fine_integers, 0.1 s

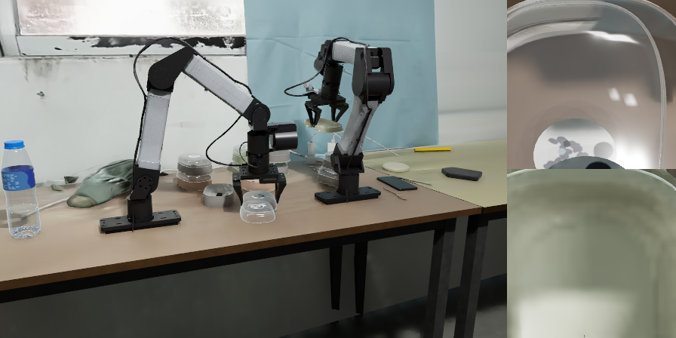R 189 -325 209, 27 1 -96, 18 -98 4, 88. L -32 -5 44, 16 -8 -98, -29 -96 3, 94. Camera -1132 434 429, 90 -35 -25, -36 -93 0
18901,-32541,20946,30844,2916,4180,8820,-3195,-546,4380,30425,-4503,2581,9418

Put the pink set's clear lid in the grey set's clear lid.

18875,-32537,20925,30850,2916,4157,8370,-3190,-85,3489,30542,-4255,2547,8960
